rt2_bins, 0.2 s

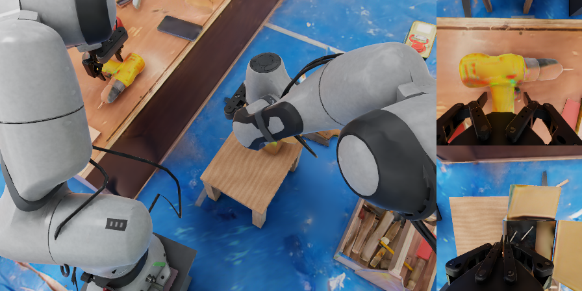R 464 143 272, 0 0 -100, 98 -18 0, 3. L 503 683 351, -1 0 -100, -99 15 1, 88. Camera -4 3 1184, 39 25 -89, 38 -92 -9

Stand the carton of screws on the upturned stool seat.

0 128 128 128 128 128 128 254 128 128 128 128 128 128 0
